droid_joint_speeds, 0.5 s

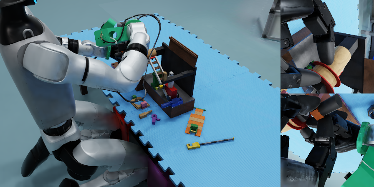R joints -57 -20 47 20 -28 -22 28, 293 57 176, -2 5 -100, 8 100 5, 12, tips 8 77 123, 4 99 117, -42 46 51. L joints -20 31 -28 26 -51 0 -5, 358 77 146, 10 -98 19, -99 -9 6, 17, tips -4 -77 127, -5 -100 122, -46 -48 60. Camera -94 -681 655, 41 67 -62, 85 -53 0

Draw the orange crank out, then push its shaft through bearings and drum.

[-0.03, 0.01, 0.00, 0.09, 0.00, -0.04, -0.02, 1.00, 0.000, 0.000, 0.000, 0.000, 0.000, 0.000, 0.000, 0.000, 0.000, 0.00, 0.00, 0.00, 0.00, 0.00, 0.00, -0.01, 1.00, 0.000, 0.000, 0.000, 0.000, 0.000, 0.000, 0.000, 0.000, 0.000]
